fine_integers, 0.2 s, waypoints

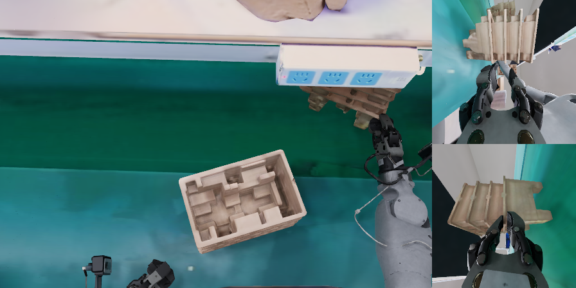R 612 -379 95, 100 6 0, 0 0 -100, 7. L 230 133 149, 71 -71 0, 0 0 100, 20. Camera 190 25 1034, 34 1 -94, 3 -100 0
61167,-37948,9515,-12350,11729,-11642,690,23034,13265,14872,14846,6141,6122,2021

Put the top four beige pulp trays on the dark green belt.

61166,-37960,9515,-12337,11709,-11653,0,22655,12783,15079,14808,6180,6130,2136
